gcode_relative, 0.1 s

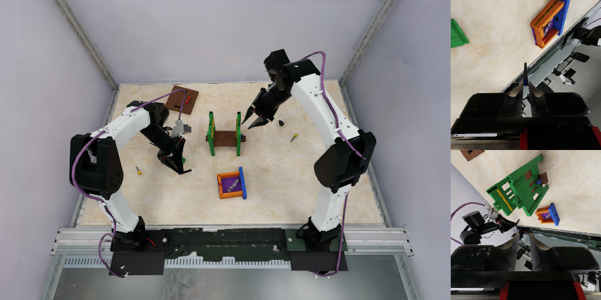R 341 -77 237, 10 49 -87, -47 -75 -47, 24. L 227 163 120, -32 -56 -76, -21 -74 64, 11. Camera -108 -19 862, 48 3 -88, 0 -100 -3

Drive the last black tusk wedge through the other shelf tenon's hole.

T1 G91 G1 X-2.3 Y1.5 Z0.5 A0.4 B-1.9 C2.5 S24.0
T2 G91 G1 X0.6 Y0.4 Z-0.1 A0.1 B0.2 C0.1 S0.0
